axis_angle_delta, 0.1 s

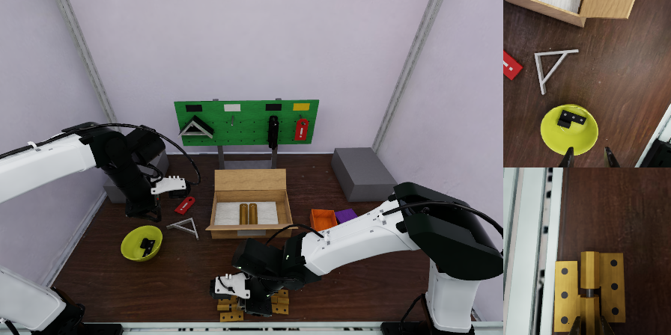R 78 27 21, -5 49 -87, 100 4 -3, 15. L 228 243 188, 8 -16 -98, -95 -32 -2, 24. Camera -162 2 664, 77 0 -63, 0 -100 0

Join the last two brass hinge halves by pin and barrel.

right position: -0.1 1.2 -0.1; rotation: 0.57 -0.01 -0.82 1.0; gripper: 0.0
left position: 0.0 0.0 0.0; rotation: -0.41 -0.82 -0.40 0.1
